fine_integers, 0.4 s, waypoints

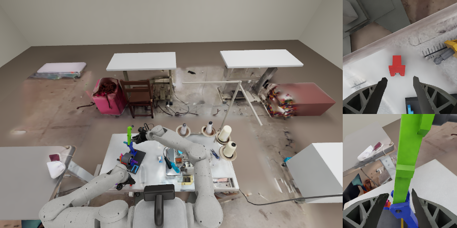R 535 242 249, 16 86 -48, 87 -36 -35, 35. L 272 268 62, 10 -5 -99, 43 90 0, 40. Camera -71 -56 1216, 66 -2 -75, -5 -100 -2
53522,24169,24917,-19204,-10191,-8062,3501,27185,26755,6196,6680,29615,-395,3973

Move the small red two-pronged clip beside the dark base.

53400,24209,25079,-19187,-10125,-8038,3638,27185,26755,5596,6740,29641,-390,4094
